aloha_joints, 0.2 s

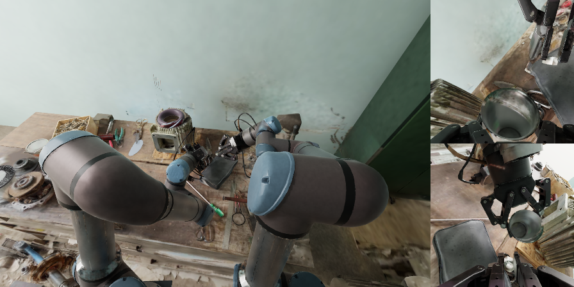R joints 80 -76 113 -127 -44 48, 568 -26 165, 13 70 -70, 81 33 48, 16. L joints 53 -70 134 -204 -71 -147, 590 80 137, 77 -17 -61, -58 -56 -58, 66. Camera -56 7 905, 68 -2 -73, -3 -100 0
[0.922, -1.214, 2.343, -3.568, -1.237, -2.574, 0.75, 1.388, -1.318, 1.968, -2.216, -0.772, 0.836, 0.18]

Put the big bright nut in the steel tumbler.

[0.767, -1.143, 2.323, -3.611, -0.897, -2.388, 0.30, 1.444, -1.208, 1.973, -2.396, -0.583, 0.976, 0.00]
